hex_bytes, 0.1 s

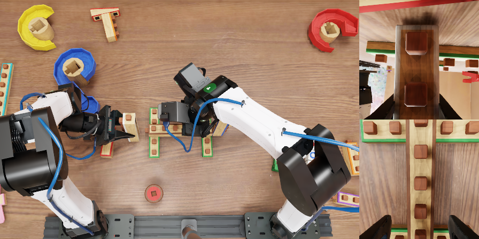R 34 821 249, -25 97 -1, -2 0 100, 51. L -127 842 238, 84 54 0, -3 5 100, 31. Camera 910, 2 95 31, 100 -2 0

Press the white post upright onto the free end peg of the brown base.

80080080080080080073A7FC8018038077F7802FFF
